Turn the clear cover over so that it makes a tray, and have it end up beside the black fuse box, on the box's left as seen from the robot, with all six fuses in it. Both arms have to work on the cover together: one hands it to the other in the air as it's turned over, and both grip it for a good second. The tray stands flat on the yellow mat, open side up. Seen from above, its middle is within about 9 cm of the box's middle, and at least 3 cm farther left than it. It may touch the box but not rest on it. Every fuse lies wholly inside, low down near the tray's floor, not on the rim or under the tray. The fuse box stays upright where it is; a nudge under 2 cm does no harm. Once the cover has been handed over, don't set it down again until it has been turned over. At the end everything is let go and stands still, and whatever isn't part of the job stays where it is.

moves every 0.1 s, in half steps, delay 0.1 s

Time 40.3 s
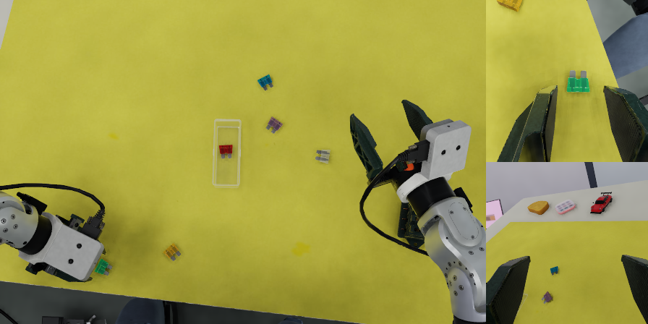C578 R546709310460520590589531533072e569709226 L456744266552582475455500410035e417683243

L506518495
L504518496
L504514498
L502508498
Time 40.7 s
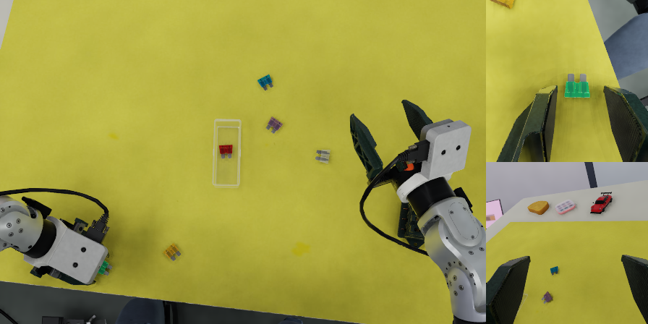C578 R546709310460520590589531533072e569709226 L457747265552582475455500411035e417684243

hold
hold
hold
L498502500502500500465
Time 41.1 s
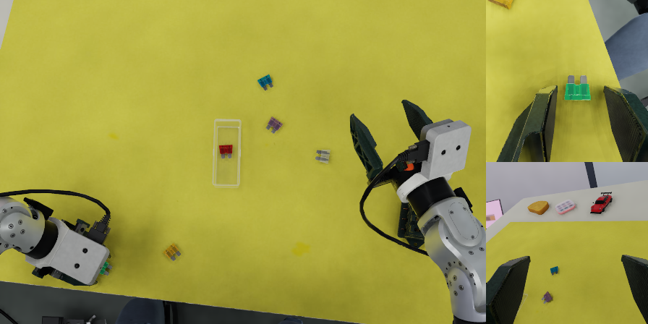C578 R546709310460520590589531533072e569709226 L457747265552582475455501411035e417685243

L498502500502500500465
L498502498500500500479
L500502500500500500484
L500502500500500500484
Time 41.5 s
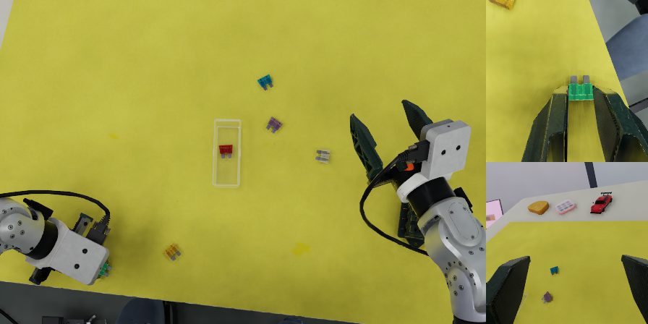C578 R546709310460520590589531533072e569709226 L457747265552582475455502410017e417684243

L500500500500500500484
L509480509502496504490
L518460517503492506490
L538440539507488511490
L557432555511482511490
L564450561511480513490
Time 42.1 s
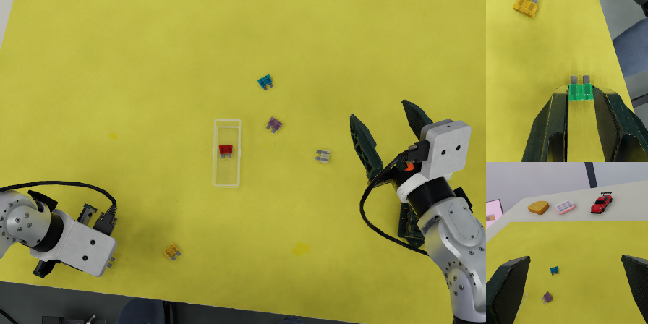C578 R546709310460520590589531533072e569709226 L460741270548585480459502409017e417682244

L563470559507480513490
L559482557507482513490
L555484559509482513490
L552484562511480515490
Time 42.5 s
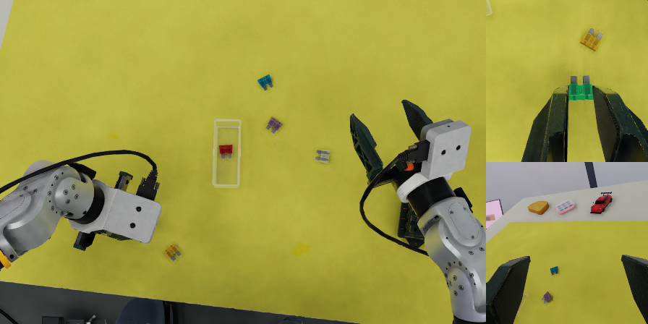C578 R546709310460520590589531533072e569709226 L472736279543589488468503405017e422685253

L552486566511480515490
L550488568511478515490
L552488568513480515490
L552486570513480515490
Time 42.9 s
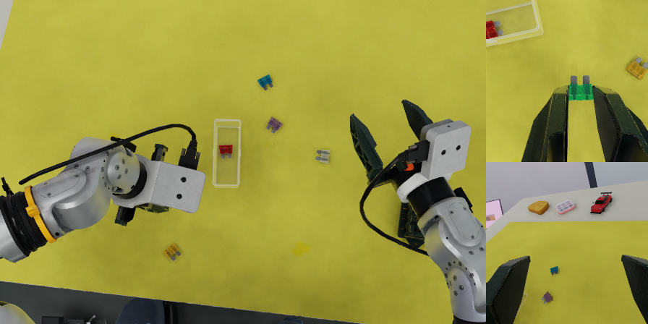C578 R546709310460520590589531533072e569709226 L482735289536593496477505403017e432687264

L552484570513480515490
L551482572513478515490
L550482568513480515490
L550486566513482513490
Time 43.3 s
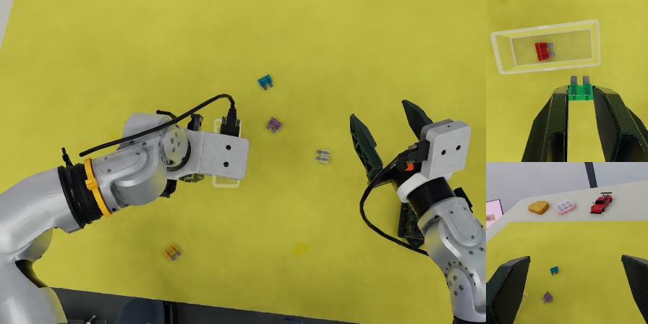C578 R546709310460520590589531533072e569709226 L492734299527596505486509401017e446687272

L546488562513482511490
L528488548511488507490
L515502533508492505490
L508514523508496503490
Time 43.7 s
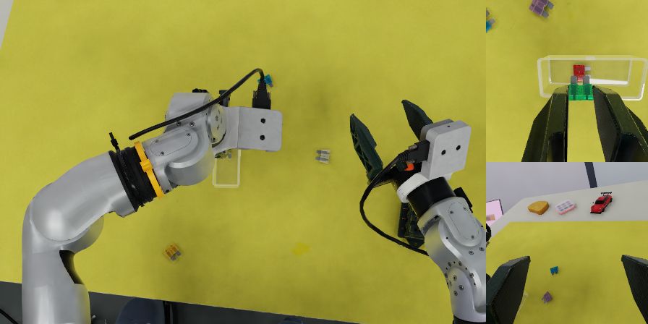C578 R546709310460520590589531533072e569709226 L499735307520597511495512401017e459686274

L514518517508500501490
L507516513506500499490
L507510511
L507508509
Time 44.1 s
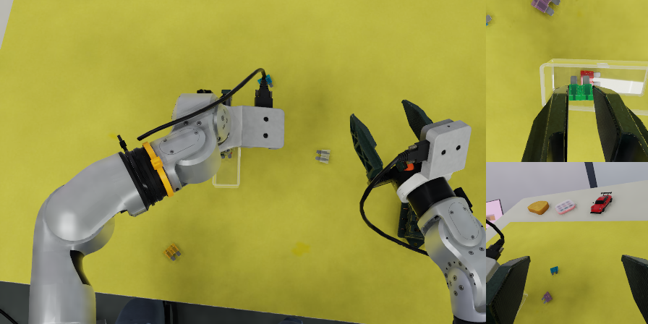C578 R546709310460520590589531533072e569709226 L500740308519598512496513401017e461689274

L507506509506502499490
L507504509506502499490
L507504507506502499490
L509504507506504499490
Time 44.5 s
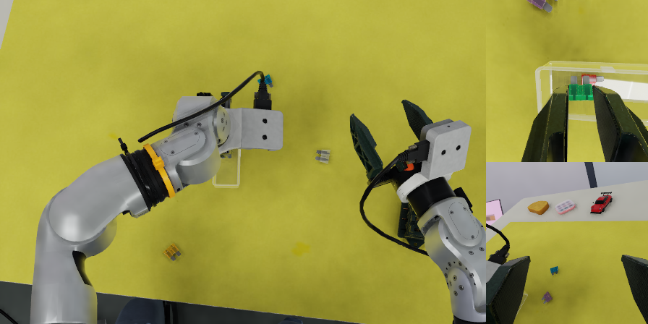C578 R546709310460520590589531533072e569709226 L500744309519598512497513401017e461691274

L507500507506504499490
L507494509
L507490507
L507490507
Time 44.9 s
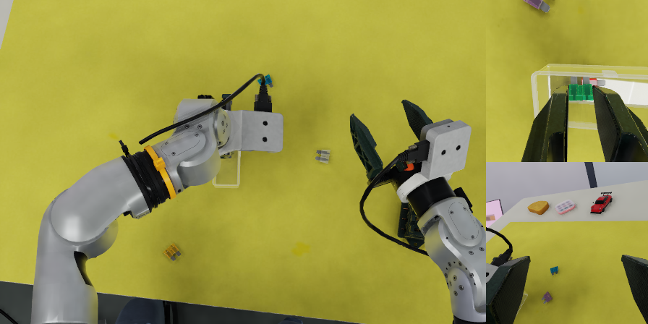C578 R546709310460520590589531533072e569709226 L500745309519597512496513401017e461692274

L507490507
L505488508
L505490506
L504490504
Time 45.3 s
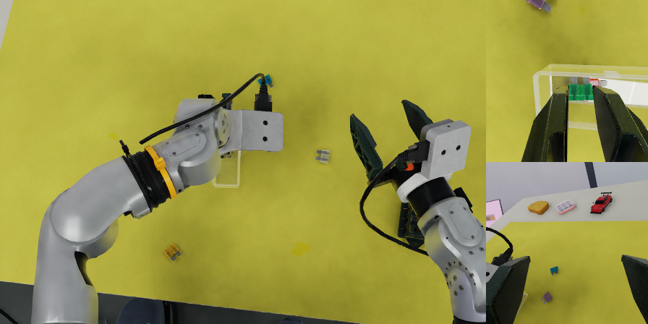C578 R546709310460520590589531533072e569709226 L500745309519597513496514401017e462692274

L504492504
L502494502
hold
hold
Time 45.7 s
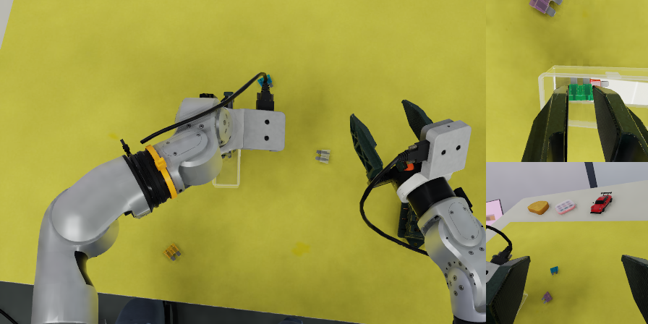C578 R546709310460520590589531533072e569709226 L500744309519597514495515401017e462691274

hold
L500478502500498500515
L502458500500498500515
L497448492496504498512
L494452480494508497500
L485476461489520493500
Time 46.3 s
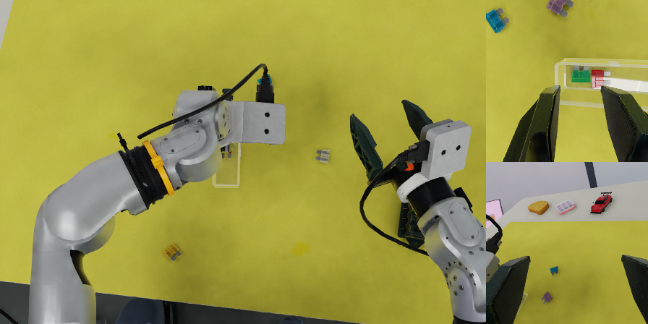C578 R546709310460520590589531533072e569709226 L499736310519597516495517402031e460687274

L479496444485532491500
L474512430483542487500
L475520422483546485500
L475522420483546485500
